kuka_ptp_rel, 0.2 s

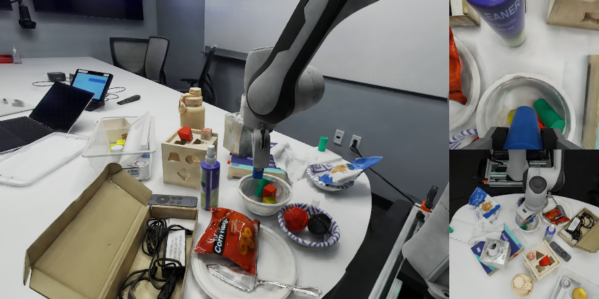R joints 52 14 -37 -148 17 154 4, 418 86 139, -6 -3 -100, 66 -76 -2, 26. Camera 81 568 459, 62 -64 -44, -70 -71 6

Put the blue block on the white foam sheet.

PTP_REL {A1 -0.04, A2 0.04, A3 0.03, A4 0.04, A5 0.13, A6 0.00, A7 -0.13}
GRIP(19.8)
